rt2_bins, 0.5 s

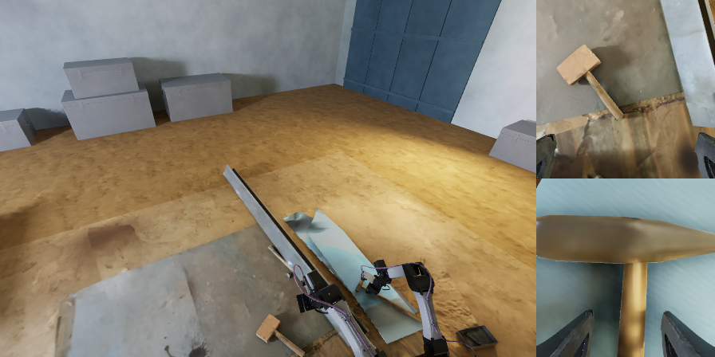R 458 -234 65, 27 23 -94, 62 -78 -1, 45. L 270 275 459, 46 -1 -89, 1 -100 1, 90. Camera -311 623 1552, 80 -21 -56, -26 -97 0

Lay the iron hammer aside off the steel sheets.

0 128 128 128 128 128 128 129 128 128 128 128 128 128 0
